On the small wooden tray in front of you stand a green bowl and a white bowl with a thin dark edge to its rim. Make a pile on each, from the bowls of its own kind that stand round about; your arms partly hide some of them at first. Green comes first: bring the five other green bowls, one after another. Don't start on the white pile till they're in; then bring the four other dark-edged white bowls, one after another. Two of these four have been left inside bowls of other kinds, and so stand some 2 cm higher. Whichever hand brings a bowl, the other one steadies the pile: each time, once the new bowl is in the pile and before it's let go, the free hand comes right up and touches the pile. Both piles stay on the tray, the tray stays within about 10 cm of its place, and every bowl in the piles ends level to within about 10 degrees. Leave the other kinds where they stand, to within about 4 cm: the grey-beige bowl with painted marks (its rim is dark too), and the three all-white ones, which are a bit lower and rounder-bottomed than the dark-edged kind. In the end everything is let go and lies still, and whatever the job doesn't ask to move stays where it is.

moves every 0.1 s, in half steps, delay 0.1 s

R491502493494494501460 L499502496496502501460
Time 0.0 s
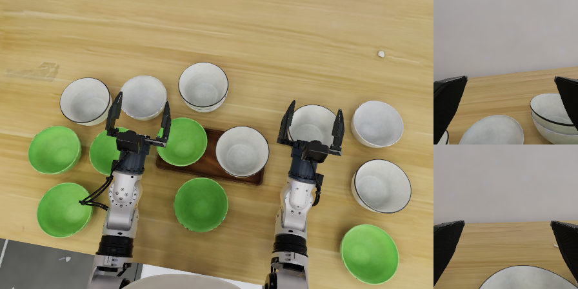C571 R554630316520463591598503479085e536641232 L471628320520468593598511483084e457644232

R480506489488488500460 L499506490494504503460
R463506481480480499460 L500508482490508503460
R450506477476472499472 L501508478489512506474
R446508471472468500484 L502510471483516506486
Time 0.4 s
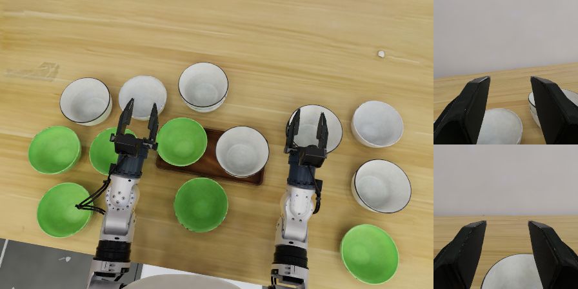C571 R550633313513472595599501486036e536643225 L470630318522473594597511480034e455644229

R441508470470466500494 L502512467481518507500
R439510468468466500500 L501514465479518507500
R439512468468466500500 L503514465478518505500
R441514466466468501500 L501514464478516505500
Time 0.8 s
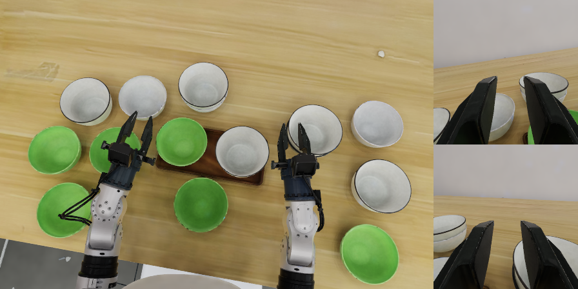C571 R541635308494490599600499506026e537643216 L470633312533486593594512469025e451643223

R440516464466468501500 L499516464479516507500
R440516464466468501500 L497516464479516507500
R442518462466466501500 L495516466479518507500
R444520461464468499500 L495516464479516507500
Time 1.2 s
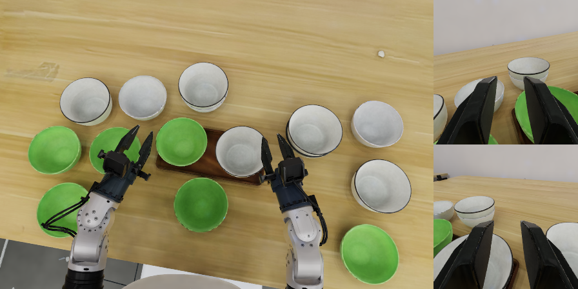C571 R530637302475509596597502525026e541643212 L471637306543499590590511457025e446641218

R444520459464468499500 L495516464479516507500
R442520460464468501500 L495518464479516507500
R444520459464468501500 L495518464479516507500
R446522459464468501500 L493518463479516507500
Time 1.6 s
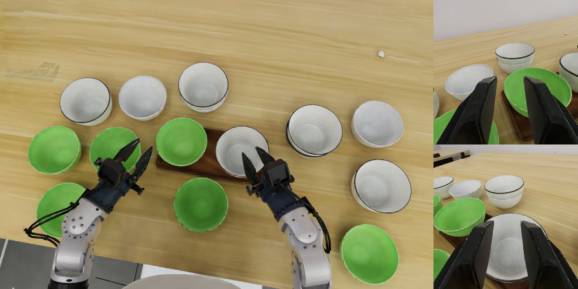C571 R520640295457528586590508543026e545642215 L471640300552513584584508447025e441638215

R448522459465468499500 L493518465479516507500
R468518472476480499500 L493510477485510506500
R474516475478484499500 L493510479487508506500
R474514475478484499500 L493512479487508506500
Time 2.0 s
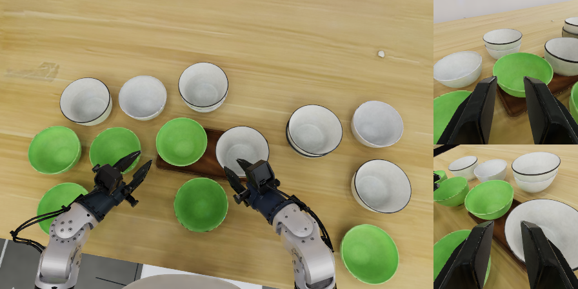C571 R512643290444542572582516555026e547641221 L471642294559523577579504439025e436636214

R473510478480482501500 L491512479487508506500
R483510482484488500500 L492508485491506505500
R488514488488492502500 L492506487492504503500
R491514491490494501500e512494502 L492506489492504503500
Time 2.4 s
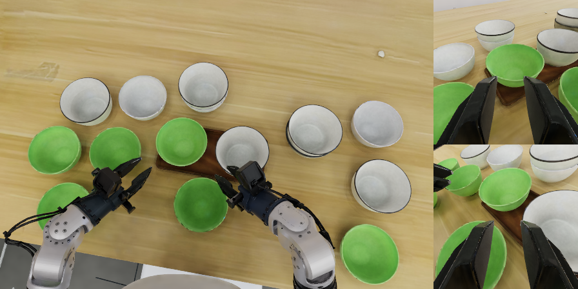C571 R507644287438549562577521560026e547640225 L470644291562530572575501434025e434634213

R491514491490494501500e516494502 L492508489493502505500
R491512491492494501500 L492508489493502505500
R489512493492494501500 L492506487495504505500
R493512495492496501500 L490506489495504505500
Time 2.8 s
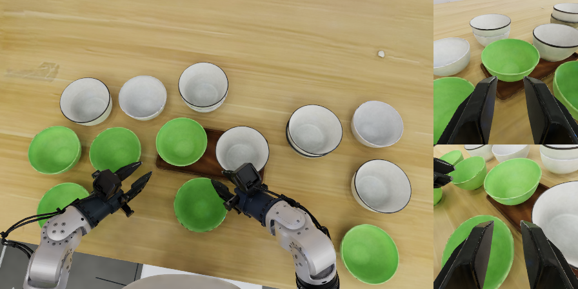C571 R505646285435551556574525563026e548639225 L470645289564533569574499432025e433633213

R497510496494498501500 L491504493497502505500
R500506498 L492502497
L492502497
Re510496501 L492502499
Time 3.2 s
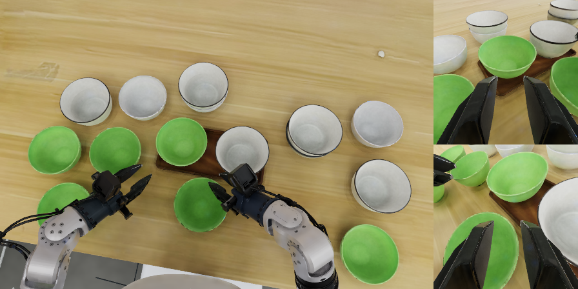C571 R504647284434553554573526563026e548639226 L470646288565535568572499431025e432633213

R504502501e510496501 L492502499
L494500501
L496500499
R505498503
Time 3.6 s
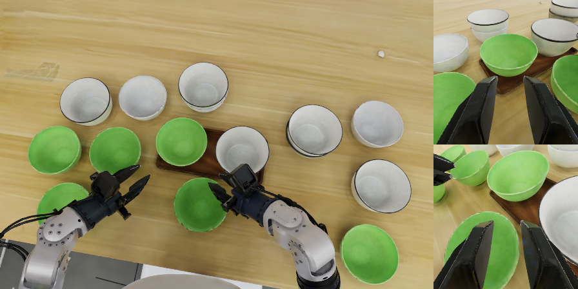C571 R504648284434553553573527563026e549639226 L469646288564536568573499431025e432632212

R505500503
hold
hold
hold
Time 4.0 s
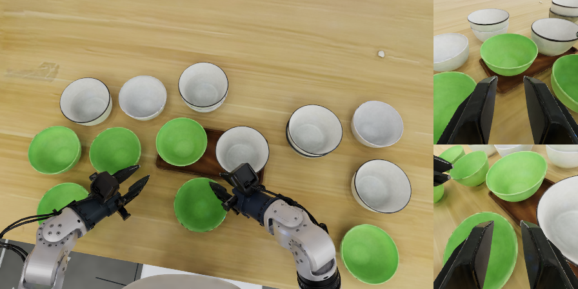C571 R504648284434553554573527563026e549639226 L469646288564536568573500431025e432632212

hold
R500506500
R500514500
R498528498
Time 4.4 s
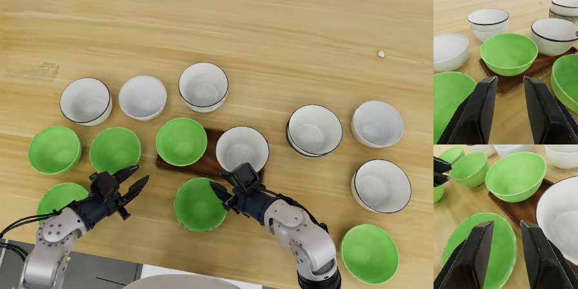C571 R504648284434552554573527563026e550639225 L469646288564536568573500431025e432632212

R498538498
R498540498
R498540500
R498534500
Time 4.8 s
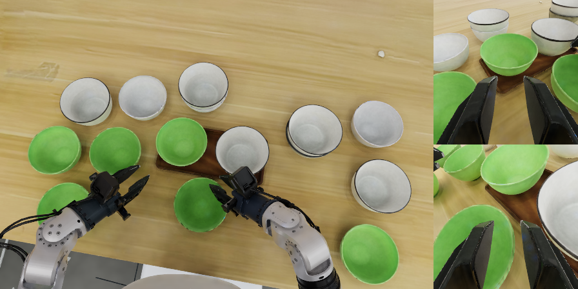C571 R504654284434553554573527563026e551639222 L469646288564536568573500431025e432632212

R498526500
R498516498
R497508496
R499506496500498498474
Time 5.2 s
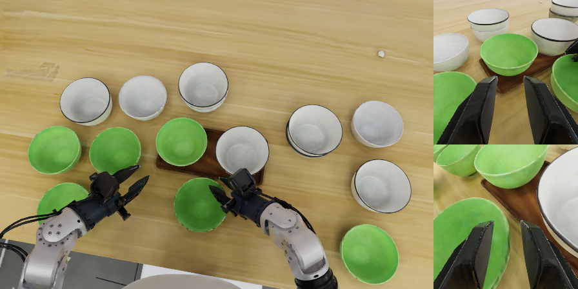C571 R504658284434552554573527563026e551639220 L469646288564536568573500431025e432632212

R499504496500500498474
R499504496500500498488
hold
hold
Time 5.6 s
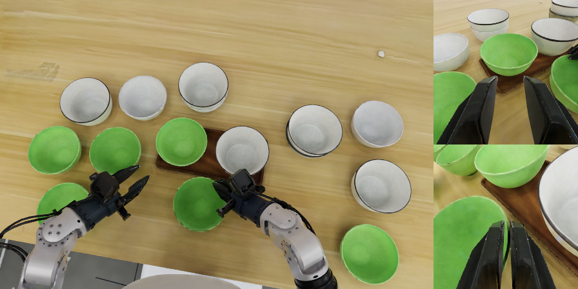C571 R504658284434552554573527563005e551639220 L469646288564536568573500431025e432632212

hold
R500490498
R500476498
R502446500
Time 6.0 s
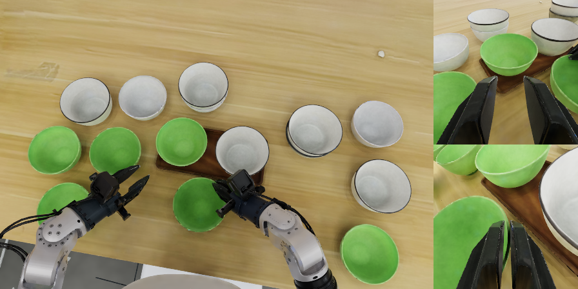C571 R504658284435554554573526563005e551639221 L469646288564536568573500431025e432632212

R499418504
R496432503505498505496
R500468498e502496516
R502490500
